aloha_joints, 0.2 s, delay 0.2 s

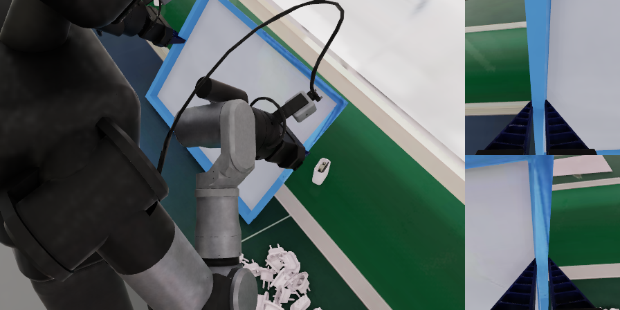R joints -27 -17 38 -128 11 94 -40, 427 -71 209, 78 5 -62, -1 -100 -9, 18. L joints -17 104 -53 -126 -11 35 -19, 397 414 195, 78 6 -62, 0 -100 -9, 18. Camera -44 -566 955, 34 56 -75, 85 -52 0
[-0.290, 1.822, -0.933, -2.207, -0.191, 0.612, -0.324, 0.17, -0.463, -0.289, 0.658, -2.240, 0.191, 1.635, -0.703, 0.17]

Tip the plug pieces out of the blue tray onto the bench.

[-0.335, 1.862, -0.946, -2.186, 0.075, 0.530, -0.132, 0.00, -0.552, -0.261, 0.619, -2.174, 0.057, 1.734, -0.709, 0.00]
